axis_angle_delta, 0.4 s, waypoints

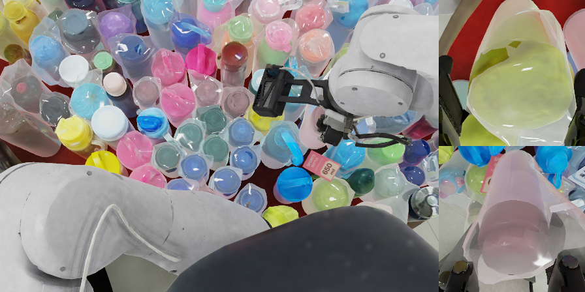R 319 -203 353, 0 0 -100, 81 -59 0, 55. L 185 -5 115, 0 0 -100, 91 41 0, 90. Camera 194 21 1049, 20 -7 -98, -31 -95 0

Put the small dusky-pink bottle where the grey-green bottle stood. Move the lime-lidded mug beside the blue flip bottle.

right position: 0.0 0.0 0.0; rotation: 0.00 0.29 -0.96 0.4; gripper: 1.4
left position: -0.2 0.2 3.3; rotation: -0.05 0.98 -0.18 0.3
